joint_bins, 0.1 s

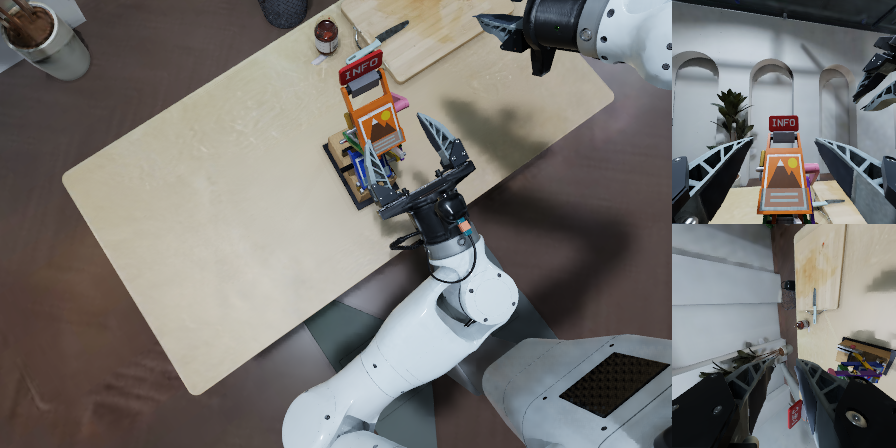R joints 75 -55 -62 -114 -112 -29 -15, 514 -138 440, 75 13 -65, -65 4 -75, 24. L joints 60 -59 -23 -128 -28 12 73, 445 24 374, 97 -5 24, -5 -100 2, 76. Camera 304 207 903, 14 -9 -99, -52 -85 0

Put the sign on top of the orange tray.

128 128 128 128 128 128 128 77 128 128 128 128 128 128 128 248
